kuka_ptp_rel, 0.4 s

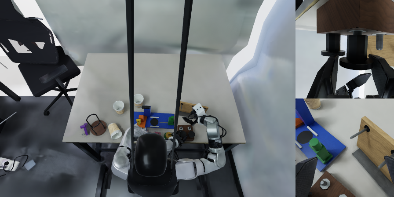R joints -27 -61 -9 -10 34 60 50, 328 -211 148, 61 55 -58, 66 -75 -2, 82. L joints -82 3 -105 -2 89 13 -60, 232 -183 71, 62 -68 -39, 73 68 -2, 39. Camera -117 3 1061, 51 3 -86, 3 -100 -2

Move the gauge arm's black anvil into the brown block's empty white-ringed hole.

L: PTP_REL {A1 0.41, A2 -0.13, A3 -0.51, A4 0.49, A5 0.33, A6 0.43, A7 0.25}
L: GRIP(27.8)
